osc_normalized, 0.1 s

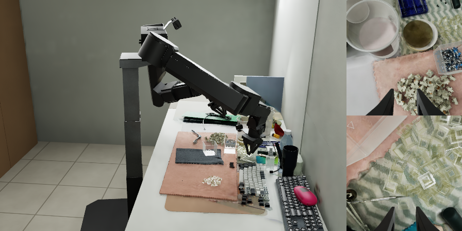R 552 -149 30, -8 12 -99, 81 58 0, 22. L 468 82 140, 53 -24 -82, -41 -91 0, 24. Base. Camera 62 -1755 810, 7 94 -34, 100 -8 0

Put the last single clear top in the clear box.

[-0.001, -0.002, -0.027, 0.000, 0.000, 0.000, 0.54, 0.000, 0.000, 0.000, 0.000, 0.000, 0.000, 0.51, 0.000, 0.000, 0.000]
